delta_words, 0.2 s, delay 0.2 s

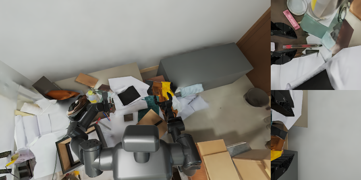R 220 1148 478, -21 24 95, 97 -3 22, 105. L -280 1339 417, -4 95 31, 99 0 12, 33. Camera 1394, -1 91 41, 100 1 0

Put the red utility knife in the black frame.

L right 2 down 8 away 7 ccw 1 close 1
